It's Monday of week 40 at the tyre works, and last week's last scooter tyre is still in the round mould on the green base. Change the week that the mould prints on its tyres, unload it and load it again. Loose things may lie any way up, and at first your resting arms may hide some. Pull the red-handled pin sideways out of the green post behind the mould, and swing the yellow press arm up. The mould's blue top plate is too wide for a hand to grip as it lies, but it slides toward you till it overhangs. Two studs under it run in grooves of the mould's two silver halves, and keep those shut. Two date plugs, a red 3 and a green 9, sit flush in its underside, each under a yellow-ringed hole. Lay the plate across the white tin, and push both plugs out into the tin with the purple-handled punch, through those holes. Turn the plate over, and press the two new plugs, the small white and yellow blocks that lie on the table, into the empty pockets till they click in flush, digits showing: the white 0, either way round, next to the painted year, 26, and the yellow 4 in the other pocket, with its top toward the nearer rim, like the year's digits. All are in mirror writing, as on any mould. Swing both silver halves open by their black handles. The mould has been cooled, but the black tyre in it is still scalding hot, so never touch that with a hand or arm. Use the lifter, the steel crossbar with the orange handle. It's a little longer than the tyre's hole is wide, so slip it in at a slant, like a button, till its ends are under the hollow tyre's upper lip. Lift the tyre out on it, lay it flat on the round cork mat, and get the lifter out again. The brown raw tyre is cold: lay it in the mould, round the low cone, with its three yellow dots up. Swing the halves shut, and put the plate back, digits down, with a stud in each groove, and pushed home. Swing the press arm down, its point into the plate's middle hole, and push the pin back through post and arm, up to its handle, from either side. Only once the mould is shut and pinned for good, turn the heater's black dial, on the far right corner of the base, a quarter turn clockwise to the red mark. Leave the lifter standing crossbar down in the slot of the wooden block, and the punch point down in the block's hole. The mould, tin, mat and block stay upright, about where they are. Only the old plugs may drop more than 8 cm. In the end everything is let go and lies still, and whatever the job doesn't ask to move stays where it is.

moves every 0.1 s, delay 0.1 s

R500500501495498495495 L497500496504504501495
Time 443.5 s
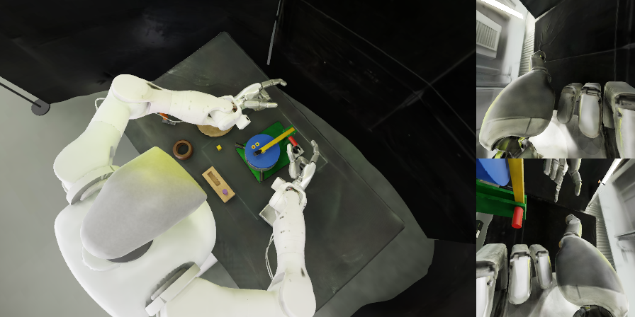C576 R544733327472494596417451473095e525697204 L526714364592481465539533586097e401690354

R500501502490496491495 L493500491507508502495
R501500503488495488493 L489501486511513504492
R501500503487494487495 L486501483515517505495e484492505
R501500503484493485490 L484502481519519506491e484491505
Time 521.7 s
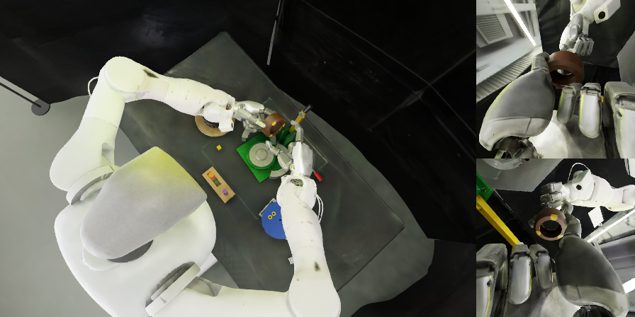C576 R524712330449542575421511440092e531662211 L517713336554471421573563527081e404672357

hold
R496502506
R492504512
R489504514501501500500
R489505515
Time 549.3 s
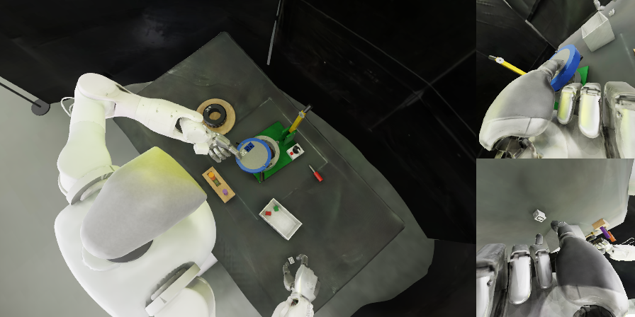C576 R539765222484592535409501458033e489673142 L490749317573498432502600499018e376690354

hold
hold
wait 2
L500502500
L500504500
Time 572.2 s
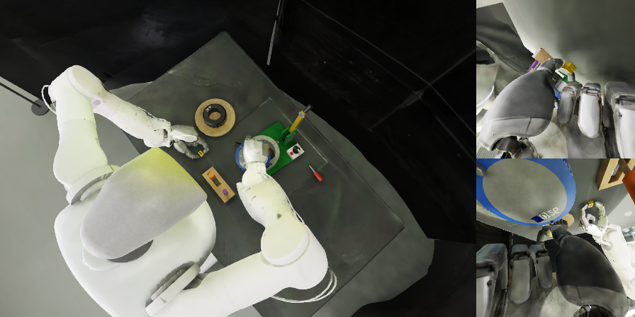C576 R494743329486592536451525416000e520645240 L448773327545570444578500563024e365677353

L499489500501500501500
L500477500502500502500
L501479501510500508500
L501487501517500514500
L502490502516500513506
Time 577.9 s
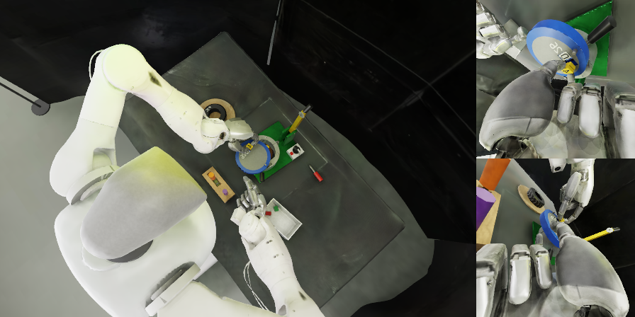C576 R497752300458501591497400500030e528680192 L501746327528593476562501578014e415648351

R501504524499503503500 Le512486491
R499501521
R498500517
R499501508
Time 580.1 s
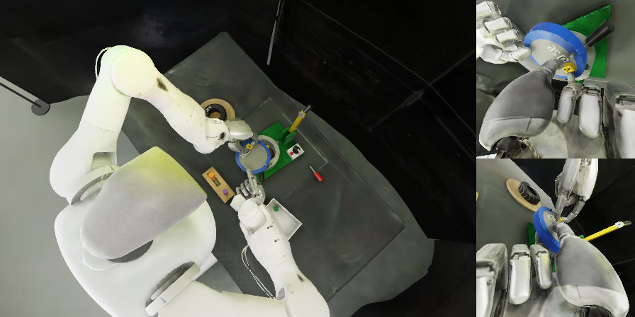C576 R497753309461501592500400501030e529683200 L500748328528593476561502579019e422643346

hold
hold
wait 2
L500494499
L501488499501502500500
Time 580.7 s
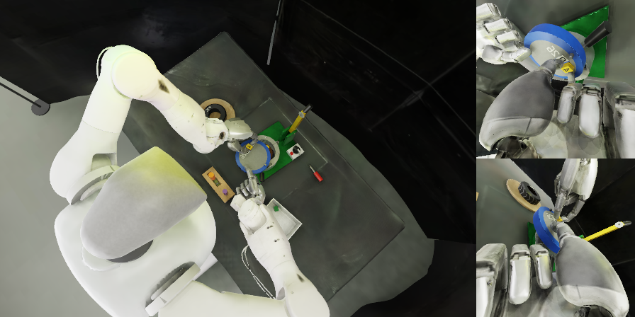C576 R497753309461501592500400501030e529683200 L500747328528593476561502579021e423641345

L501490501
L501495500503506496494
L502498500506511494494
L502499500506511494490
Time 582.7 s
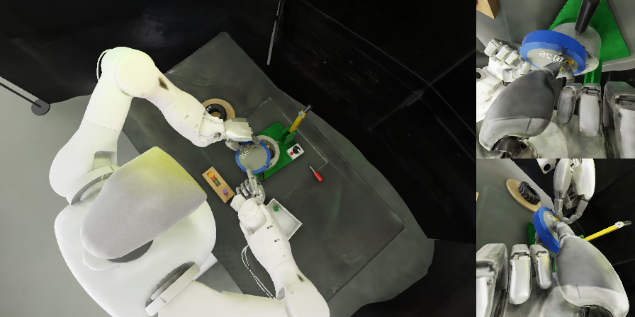C576 R497753309461501592500400501030e529683200 L503748327538590482582475551000e420648349

L499504502
L499496500
L499490500
L500487501
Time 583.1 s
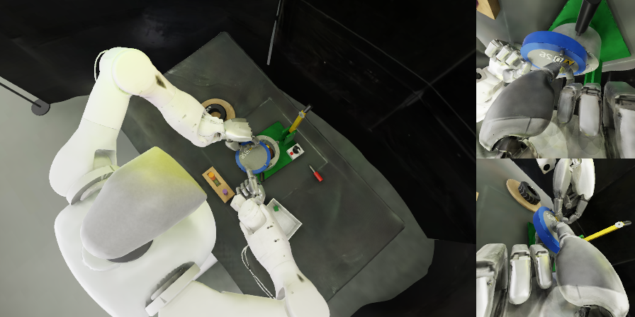C576 R497753309461501592500400501030e529683200 L502746327538590482582475551000e417649351

L500487501e487497504
L500487501e487498505
L500493501
hold
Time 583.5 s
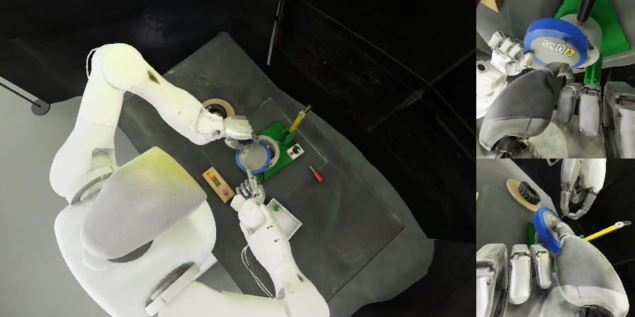C576 R497753309461501592500400501030e529683200 L502742327539590482582475551000e414647352

hold
hold
R501500501500501500491
R501501502500502500491
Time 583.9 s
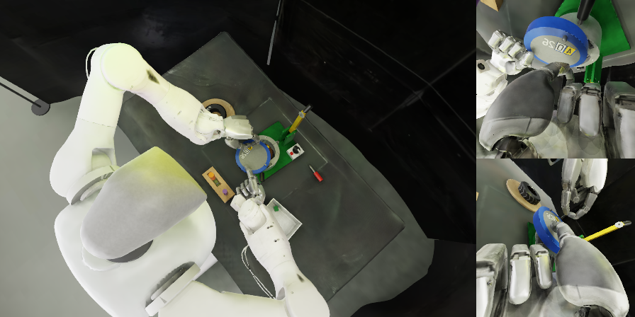C576 R497753309461501592500400501028e529683200 L502742327538590482582475551000e413647352

R501501502
hold
hold
R500499500500500500478
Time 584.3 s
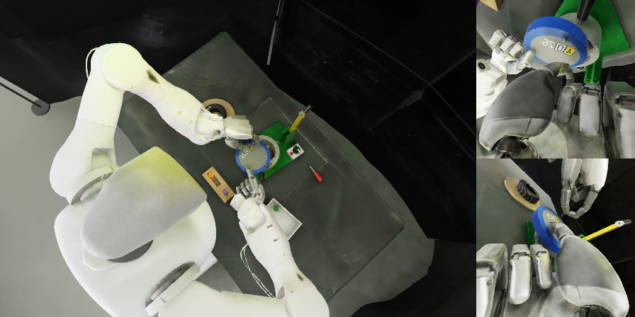C576 R497754310462501593500400501023e529684200 L502742327538591482582476551000e413647352

R500499500500500500478
R500500500500500500485
R500500500501500500485
R500500500501500500485
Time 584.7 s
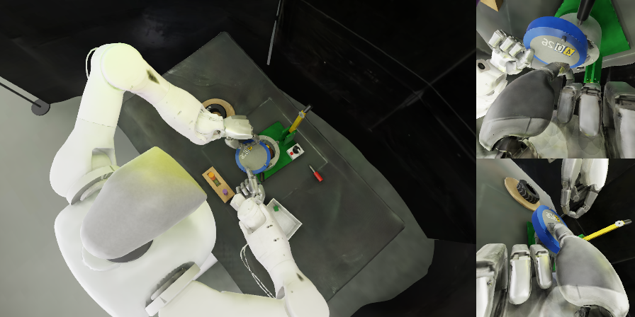C576 R497754310462501593500400501017e529684200 L502742327538591482582476551000e413647352

hold
hold
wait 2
R499492500501499497490 L496491504
R498486499502498495490 L492483507
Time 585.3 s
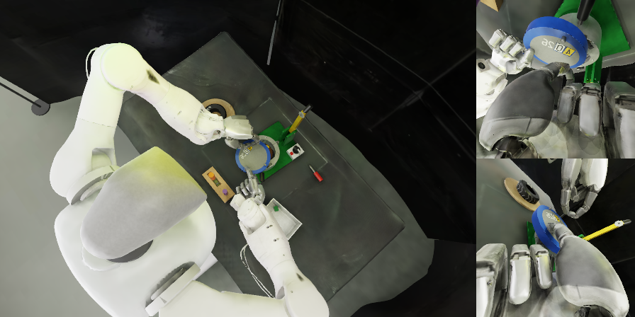C576 R497752310462501592499400500017e529683200 L502741328538591482582476551000e410645352

R496487497505496488490 L479482519
R493491496508494482490 L466485530
R491491495511492478490 L457484535496500501514
R490490494512491475490 L453483535492500502506
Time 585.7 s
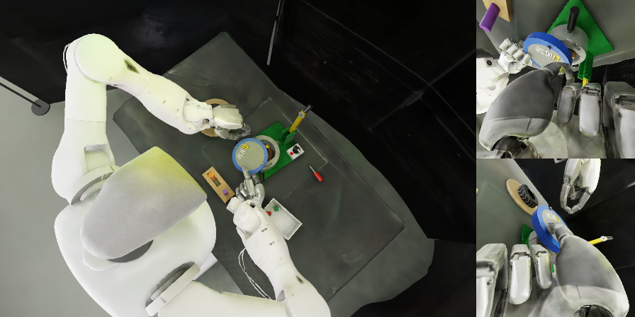C576 R494747308454501589474404488017e529682199 L488734338537591479583478551002e397641354

R491489495512492473490 L473489521494499501500
R493488496512492473490 L494496506
R494487497512492473490e499502496
R495487498512492473490e498504494
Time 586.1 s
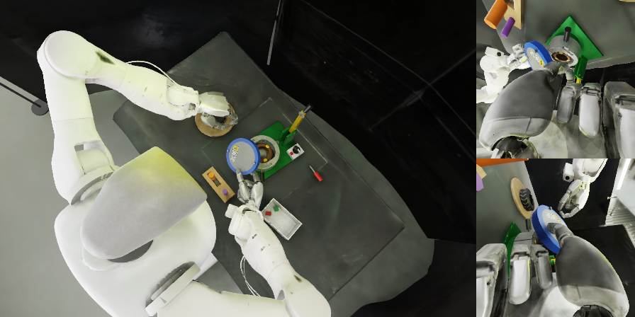C576 R490741307444506583442426466017e530681200 L482731343536590475583481553003e384640354

R496487497512493473490
R496486498512493472490
R496484499512492472490
R497484500512492473490e500498496
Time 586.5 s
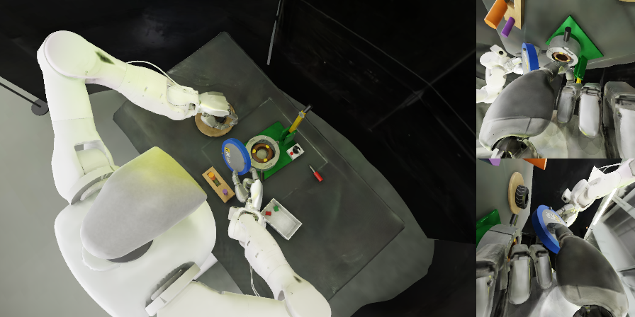C576 R488735305439516578423463448017e530680200 L482731343536590475583481553003e383641354

R498484500512493473490e499500494 L488497499488500504506
R499485499512494473490 L476495498475500508506
R499483500513493472490 L479495494471500509505
R499483501512492472490 L484498488471501510505
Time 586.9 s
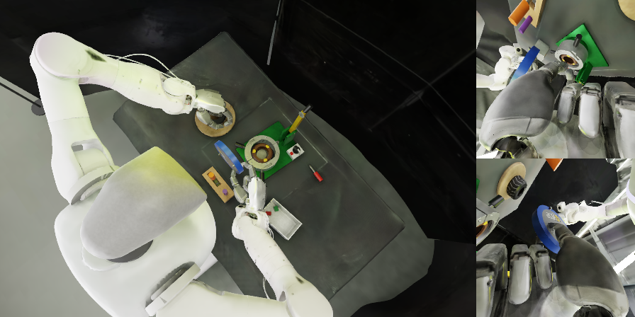C576 R486727305440528575424507436017e530678199 L475730342527582449584506554005e378643354

R501484501512493473490 L488500484471501510507
R502484502512493473490e498501487 L490501483471501510505
R503484502512493473490 L490502483471501510507
R504483502512493473490 L490502482471501511505
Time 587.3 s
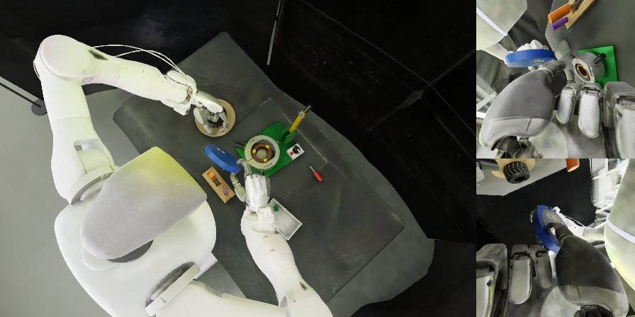C576 R485721305445539574443548433017e530675196 L470730335516555418581540543013e378648356

R504482503511492472490 L490502482471501511507e505520506
R505483503511492472490 L490502482471501510505e503524505
R506483504511492472490e498499489 L489502482471500510507
R507483505511492473490e497504487 L489502481471501511505
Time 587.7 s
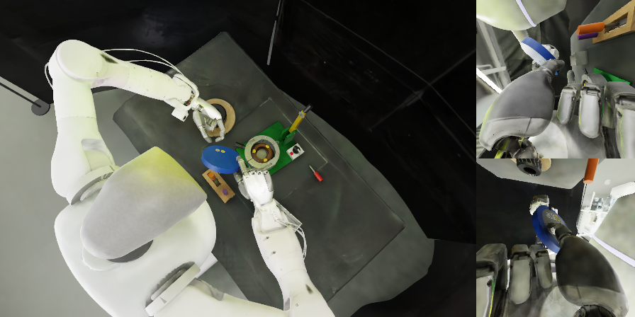C576 R486714306453548574480576438017e530670195 L465730327509517402573566518021e382656358

R510484505510492473490 L490502482471501511506
R511483506510491472490 L490502482471501510505e503529502
R512483507510491473490 L490502482471501510507e498532501
R513485508509492475490e500500500 L489503483472501510505
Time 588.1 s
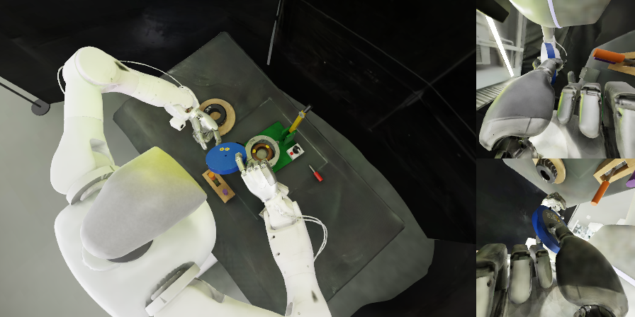C576 R490708308465554576521584450017e530669193 L461730319508474404561577485028e386665359

R511487507508493479490e500504499 L495500484476501509505
R510490505506494483490 L500497486479501508500
R506492504504496488490 L512491490487501505500e501513499
R504494503503498492490 L522485493493500502500e500507499
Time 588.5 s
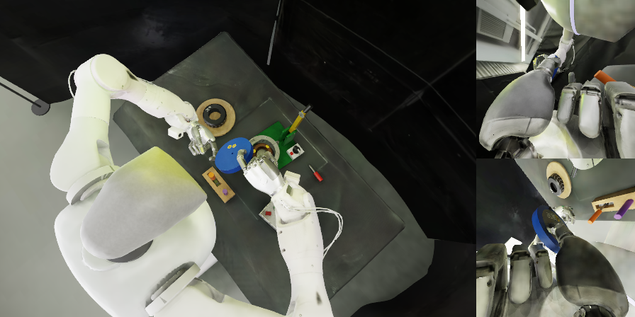C576 R494705310473556578547579460017e530668194 L463728314511448415553576461032e389671359

R502497502502499497490 L518486497497500501500
R501498501e500507499 L513490497
Re499507498 L507495499
L502499499
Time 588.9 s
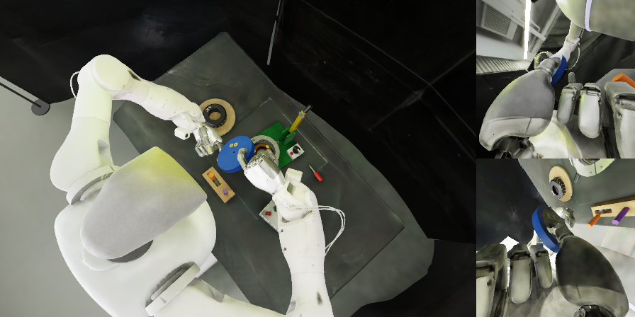C576 R495704311473555579549578462017e530669194 L468724313512446417552575459032e391672359

hold
hold
L506499500500500497500
L513497500500499495500
L514494499500500497500
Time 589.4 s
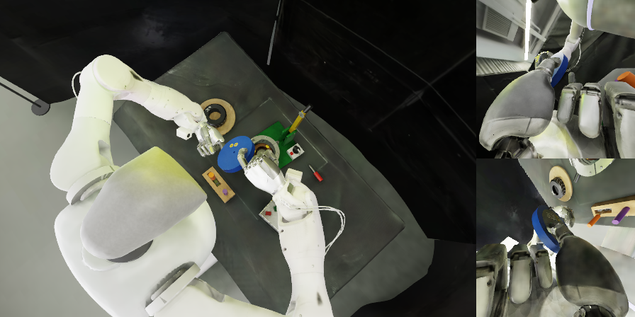C576 R495704311473555579549578462017e530669194 L471723313511446417555573459032e392672359

L514491498
L511491499e500501500
L508494499e497503500
L506497499500500500488
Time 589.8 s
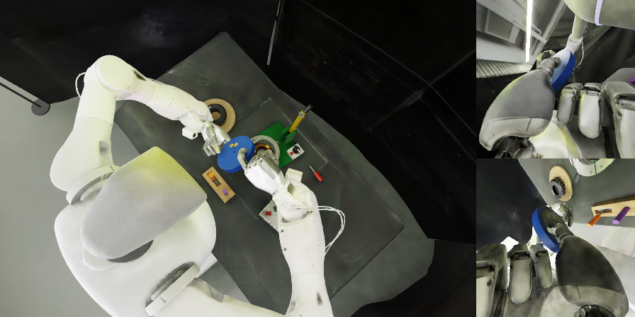C576 R495704311473555579549578462017e530669194 L476719312510446417556572459032e394672358

L505498499500500500488
L502499499500500500495
hold
L500500500500500500479
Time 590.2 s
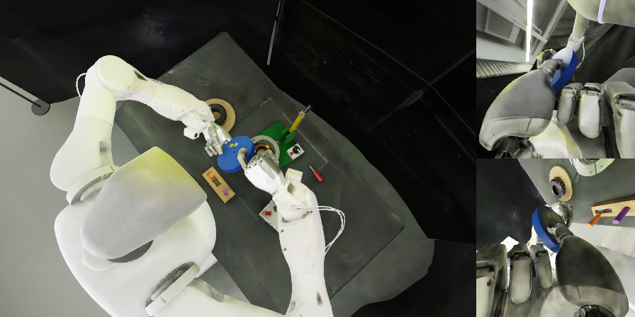C576 R495704311473555579549578462017e530669194 L477719312510445417556572459021e395672358

L500500500500500500478
L500500500500500500485
L500500500500500500485
L500500500500500500485
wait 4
R500500500500500500514
R501500500500500500507
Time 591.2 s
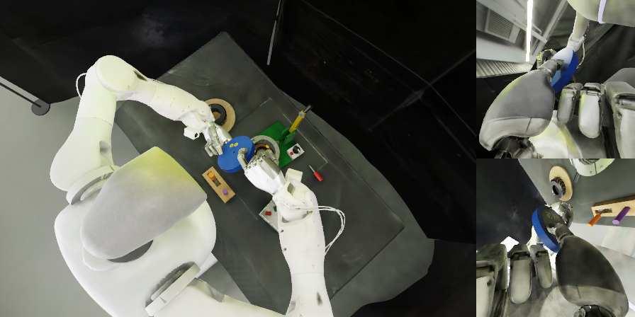C576 R495704311473555579549578462017e530669194 L477719312510445417556572459018e395672358

R502499500500500500514
R502499499500499499509
R501500499500499499510
R501501500499500500506
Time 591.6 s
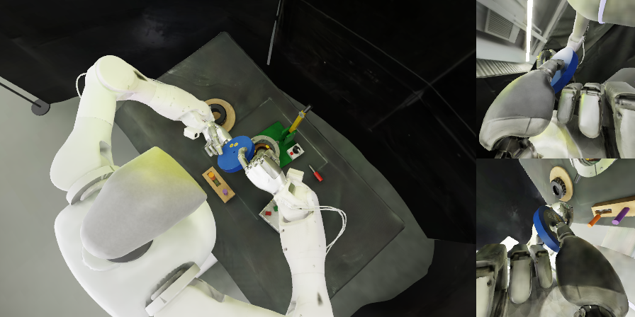C576 R496703311473555579550578462031e530669194 L477719312510445417556572459018e394673358

L495505501
Re499507498 L489509502
R507494498e499504496 L492512502501497503490
R516488496 L497513502502495505490
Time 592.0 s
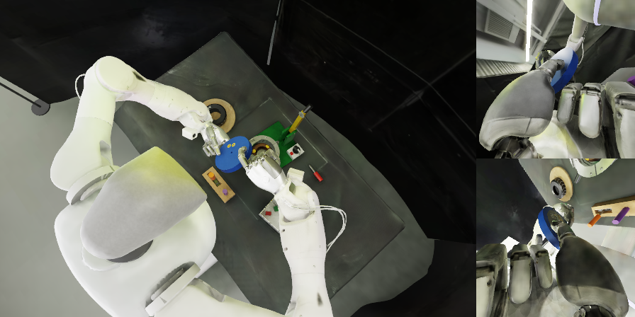C576 R497702310473555579549578462033e530670193 L474722313512446417555574461018e393673358

R515495495497505502505 L506515501503491510490
R511505494494510504505 L512517500503487513490
R504519493491515507510 L516520500504484516490e490497500
R499528492488520510508 L518524500505482519490e491497500
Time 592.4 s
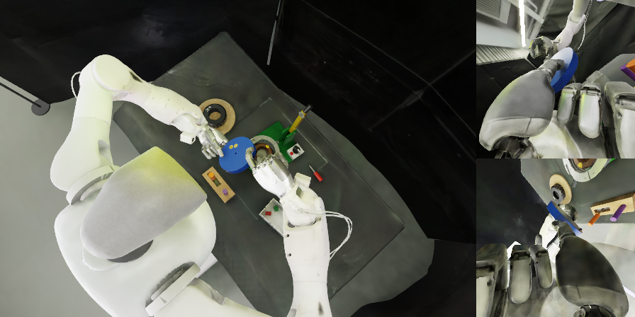C576 R502704309480560578538578449040e528670188 L479730313537455418546585474018e391671359

R497534490485523511513 L519525500505481520490
R497536490485524512510 L519525499506481520490
R497535490486523511513 L518523499505483519490
R497533490486521511509 L516521499505484517490
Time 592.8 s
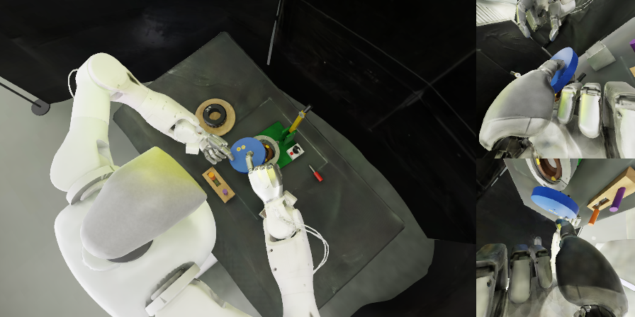C576 R501718305495574567502568426056e526672182 L487741313569478431523597492018e390670359

R497526492488517509509 L513516498504488513490
R497521494491514507506 L510512498503491510490
R497516496493510505506 L508510499502492508490
R497513496494508504500 L507508499502493506490
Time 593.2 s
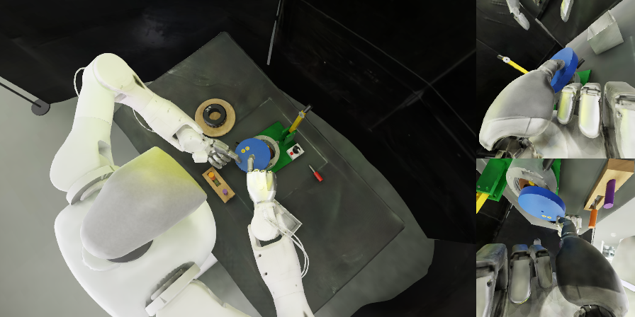C576 R501727303499582557478555420065e526674181 L492748313582494443507600499018e394670359

R498507498497504502500 L504504500501497503490
R499502499
hold
hold
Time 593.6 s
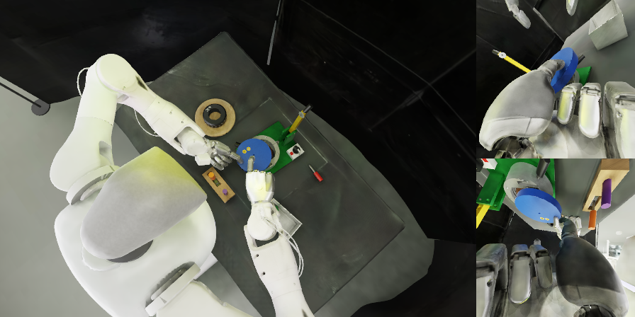C576 R500729302500584555474553419066e526674182 L492749313583497445504600500018e396671358

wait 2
L500502499
L500504499
L500504500
L501503500500500501490
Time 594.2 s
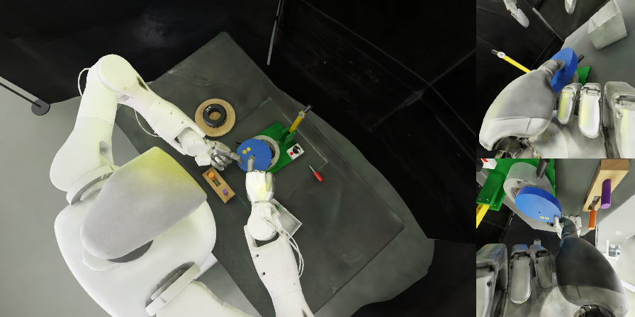C576 R500729302500584555474553419066e526674182 L493750313583497445504600500018e396671358

L501503500
L500503500
L500503500
L500503500
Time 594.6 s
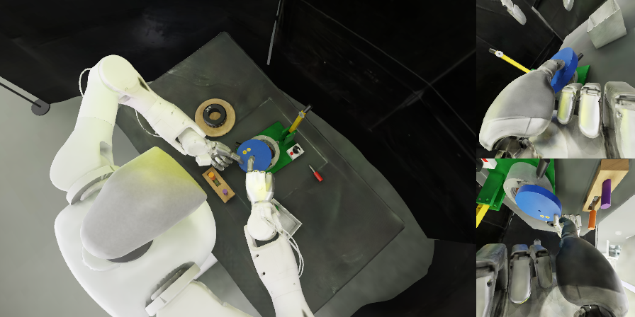C576 R500729302500584555474553419066e526674182 L493751313583497445503600500018e397672358

L500504500
L500504499
L500502499
hold
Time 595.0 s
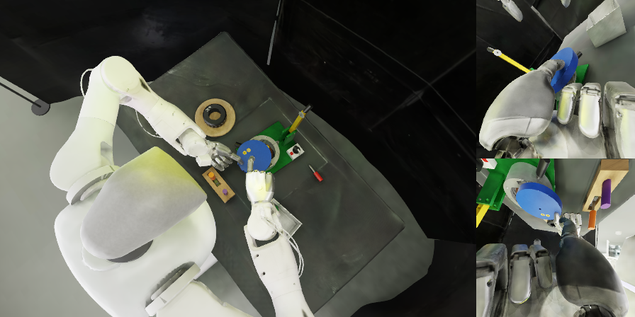C576 R500729302500584555474553419066e526674182 L493752313583497445503600500018e398673358

hold
L499500500500500500514
L499500500500500500507
L498500500500499500513
L498500499500499500507
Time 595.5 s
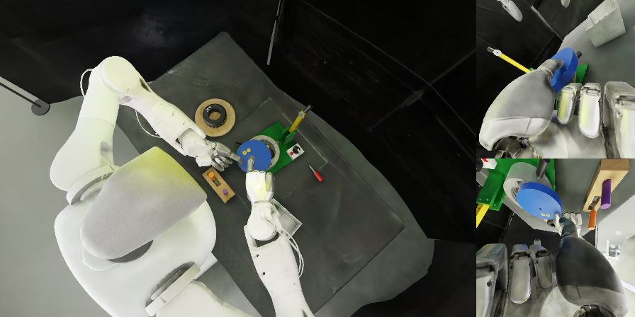C576 R500729302500584555474553419066e526674182 L492752313583497445504600500024e397673358

L498500499500500501508
L498500500500500501505
hold
hold
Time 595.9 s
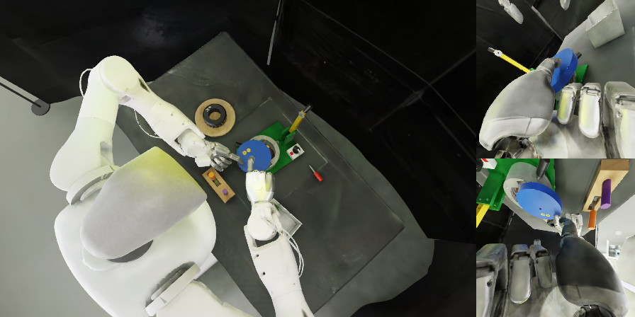C576 R500729302500584555474553419066e526675183 L492752312583497445503600500031e396672358

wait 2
R495506506 L489501502
R489511512 L478501504
R483517519 L477490506
R479522523 L479481506501500500500
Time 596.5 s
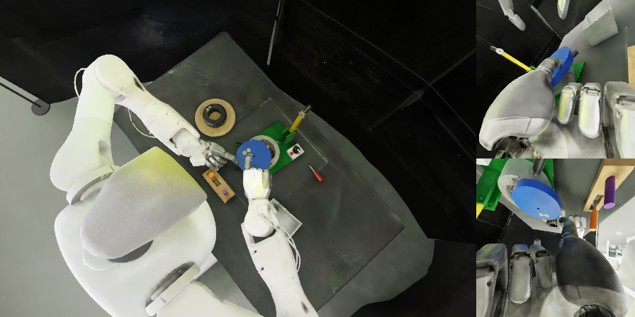C576 R497733307500584555474553419066e528677189 L485751314583498445503600500031e390669358

R479522522 L485473516511500508505
R481520520 L491467525520500515505
R488520513e497521517 L496463530524501516507
R495520507e496520508 L498465531526502516505
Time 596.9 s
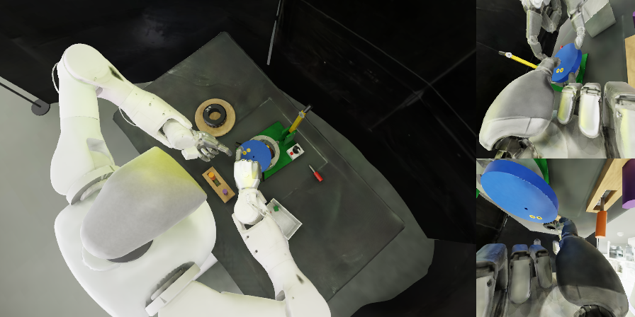C576 R489742315500584555474553419066e529684200 L480739322581527447484596524037e382656357

R499518503 L513467532526509508508
R500513502 L526469532524517502506
R501507501 L536476528520522496508
R500502500 L542480524517525492505
